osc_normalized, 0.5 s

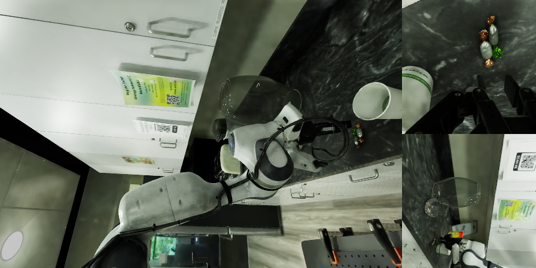R 466 -199 61, 20 -12 -97, 52 85 0, 31. Camera 131 -597 552, 54 83 -13, 0 -16 -99

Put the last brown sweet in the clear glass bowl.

[0.009, -0.002, -0.057, 0.000, 0.000, 0.000, 0.28]
